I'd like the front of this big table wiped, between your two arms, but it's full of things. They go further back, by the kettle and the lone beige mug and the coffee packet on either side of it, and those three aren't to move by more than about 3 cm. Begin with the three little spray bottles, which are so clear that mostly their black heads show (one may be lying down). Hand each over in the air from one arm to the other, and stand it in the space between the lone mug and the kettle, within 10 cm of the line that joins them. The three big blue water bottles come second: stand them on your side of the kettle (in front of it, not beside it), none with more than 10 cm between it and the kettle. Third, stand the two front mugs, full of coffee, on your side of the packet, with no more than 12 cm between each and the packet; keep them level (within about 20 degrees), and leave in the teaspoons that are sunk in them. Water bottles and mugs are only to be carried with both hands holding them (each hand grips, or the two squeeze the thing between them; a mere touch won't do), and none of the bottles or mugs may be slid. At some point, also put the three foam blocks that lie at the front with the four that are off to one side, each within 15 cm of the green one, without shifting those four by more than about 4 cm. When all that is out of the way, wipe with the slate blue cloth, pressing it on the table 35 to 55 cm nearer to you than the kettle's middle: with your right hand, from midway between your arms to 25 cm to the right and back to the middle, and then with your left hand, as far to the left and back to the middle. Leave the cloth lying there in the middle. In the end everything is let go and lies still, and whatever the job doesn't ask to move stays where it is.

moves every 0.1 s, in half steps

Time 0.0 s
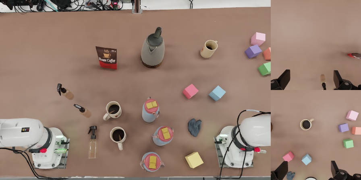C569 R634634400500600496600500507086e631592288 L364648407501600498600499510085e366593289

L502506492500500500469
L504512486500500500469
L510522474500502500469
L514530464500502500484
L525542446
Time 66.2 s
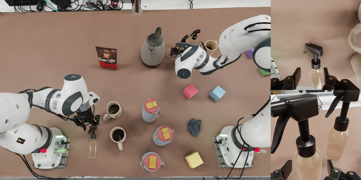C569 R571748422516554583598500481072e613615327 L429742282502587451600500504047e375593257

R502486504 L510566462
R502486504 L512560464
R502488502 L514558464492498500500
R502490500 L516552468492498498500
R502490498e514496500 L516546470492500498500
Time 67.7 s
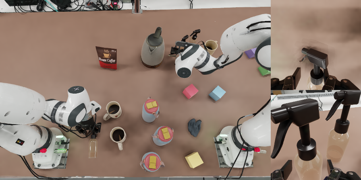C569 R571747422516554583598500481072e614615328 L428755275501588452600502506047e384593273

R502496500 L518514486494502496500
R502496500 L518514488494502496500
L516512486494500496460
L512512484492500498460
L504510484492500500460
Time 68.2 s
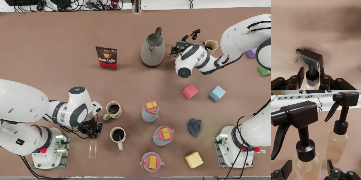C569 R571746422516554583598500481072e614614327 L431756274503588452600500505030e385593276

L500506490494500500467
L496504496496500500473
L494502498498498502473
L492502500500498502473
L492502500
L492502500
L492502500
L492502500
L492502500
L492502500
L492502500
L492502500
L492502500
L492502500
L492502500
L492502500
R498498494 L492494500
R496494488 L492488500
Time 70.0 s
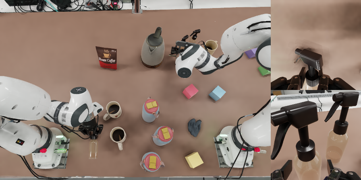C569 R571746422516554583598500481072e614614327 L432757273503587450600499504027e386594278

R494482472 L492466500
R492472458 L492446500
R491454436 L492414504
R491440418 L490388512
R485418414502502498514 L486364526510498502490
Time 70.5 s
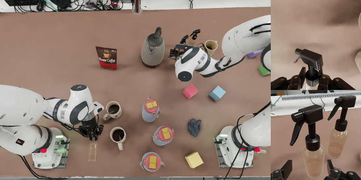C569 R567742414513554583599501484073e614609321 L434748271503584445600498504027e381593268

R477400414502500498514 L480350534516500504490
R467384424502496498513 L475356558524508504490
R457378430500494496500 L473366576530516506490
R451380435498492496500 L477384596534522504490
R445382437498490496500 L479396606534524506490
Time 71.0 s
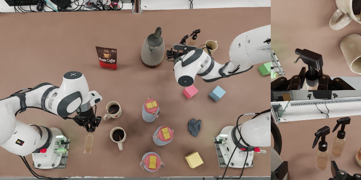C569 R559723402509553584599501489086e614599303 L434726282500590455600496493027e367596241

R439388435498488498500 L481406614532526504490
R435394431498486498500 L479408618530530504490
R429400429498486498500 L479410620528534502490
R425404427498486498500 L477408620528536500490
R425416429498486498500 L475414610526536500490
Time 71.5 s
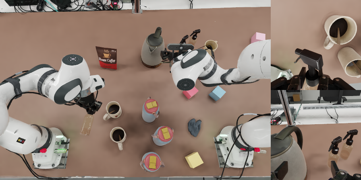C569 R545706391501553585600500499086e615593285 L436713303495596473596496471027e367597239

R427428431498486500500 L473420598526534500490
R439442441496488500500 L471430582522530500490
R437452441496488500500 L469436576520530500490
R433456441496486500500 L469438576520530498490
R433462441496488500500 L469442572520528498490
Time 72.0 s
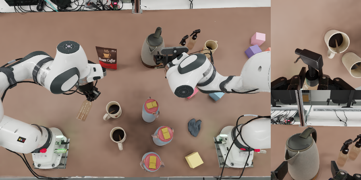C569 R534698380493552585600499509086e616592276 L437703318496599484587496450027e367597240

R427466439496486500500 L469444572520528498490
R421470437496486500500 L469446570520530498490
R423472441496486502500 L469450566518528498490
R417472441496486502500 L469452562518530498490
R413470441496486502500 L469454560516532498490
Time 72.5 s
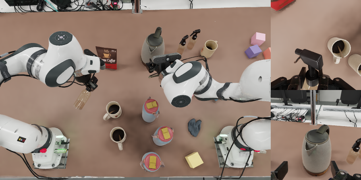C569 R522696369485552584598499518086e616592272 L436697329500600493574496433027e366596241

R417470445496486502500 L469456556516530500490
R413466445494486502500 L469460550514530498490
R411466443494486502500 L471462548512532498490
R415468447494488500500 L472466542512530500490
R411466443494486500500 L474470536510532500490
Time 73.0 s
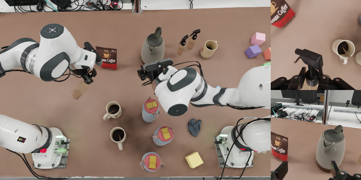C569 R510692358476552582596499528086e615592271 L435693337504600499558497419027e365596242

R409466443494486500500 L476474532510534500490
R413468447494488500500 L478478528508534500490
R411466445492488500500 L480480526506534500490
R407466445492488500500 L482484524506534498490
R411468449492488500500 L484486522506532498490
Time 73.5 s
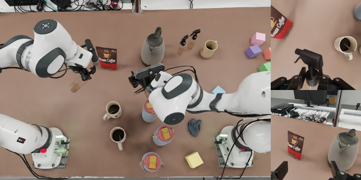C569 R498686348468551580593498538086e615592269 L434692342508600501539498408027e363596244

R409468447490488500500 L488484522506536496490
R407468447490488500500 L492484520506540494490
R420474459490492498500 L492484516506532496490
R428478465490492498500 L498484516506532490490
R436482469488494498500 L506482516506536486490
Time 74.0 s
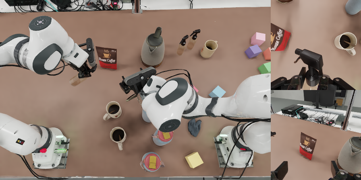C569 R488681340462550578589498545086e614592270 L435691346514599502516500401027e361595247

R440484471488494498500 L516478514504540480490
R440482471488494498500 L524478512500542474490
R450488477488498500500 L532476510498542470490
R460494486488500500500 L536474512498542470490
R468498492490500498500 L544470512496540468490
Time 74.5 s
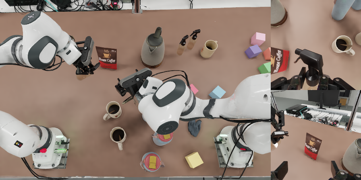C569 R483678337460551576588498547086e613593271 L440689348531595496488500401027e358594253

R472500494490500498500 L550468513494538466490
R472500494490502498500 L554466513490538466490
R472498494490502500500 L556466511488538466490
R474498496490500500500 L558464509484538464490
R480500498492500500500 L560462507482538464490
